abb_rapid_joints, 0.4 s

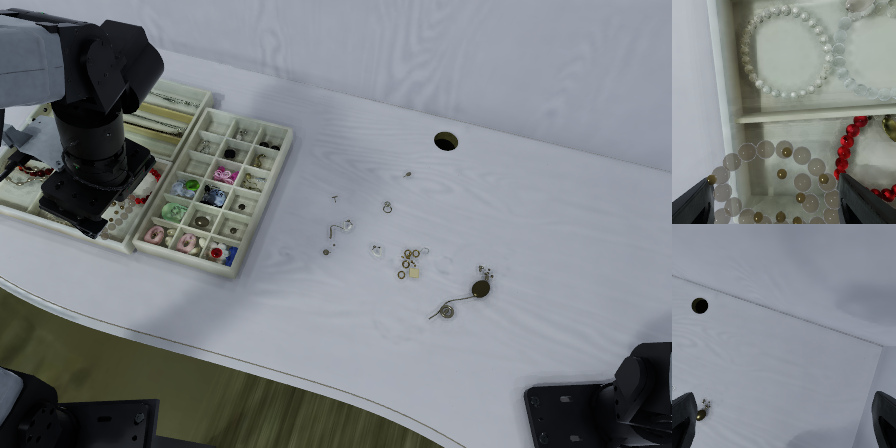R joints -13 78 99 -85 -5 -12, 276 -358 306, 46 -2 -89, 0 -100 2, 98. L joints -16 96 61 -60 -16 -83, 260 282 51, -3 29 -96, 91 -38 -14, 69. Camera -34 27 567, 46 -5 -89, -4 -100 3
T_ROB_R: MoveAbsJ [-13.2,77.7,99.1,-84.6,-5.2,-12.3], vmax, fine, tool0;
T_ROB_R: g_MoveTo 98.2;
T_ROB_L: MoveAbsJ [-16.3,96.5,60.6,-60.4,-15.5,-83.4], vmax, fine, tool0;
T_ROB_L: g_MoveTo 69.3;

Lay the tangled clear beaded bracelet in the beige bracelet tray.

T_ROB_L: MoveAbsJ [-16.5,95.4,62.2,-56.2,-16.6,-85.7], vmax, fine, tool0;
T_ROB_L: g_MoveTo 64.8;
